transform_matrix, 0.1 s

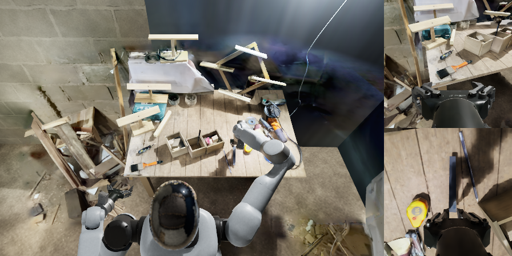R 607 -342 33, 19 -1 -98, 12 99 1, 21. L 309 347 130, 79 -21 -58, -27 -96 -2, 102. Camera -146 -48 1369, 56 0 -83, 0 -100 0
right matrix: -0.975 0.115 0.192 0.607 0.115 0.993 -0.015 -0.342 -0.192 0.008 -0.981 0.033; gripper: 0.021
left matrix: 0.554 -0.271 0.787 0.309 -0.169 -0.963 -0.212 0.347 0.815 -0.016 -0.579 0.130; gripper: 0.102

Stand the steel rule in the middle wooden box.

right matrix: -0.946 0.070 0.317 0.608 0.080 0.997 0.019 -0.335 -0.314 0.043 -0.948 0.087; gripper: 0.005
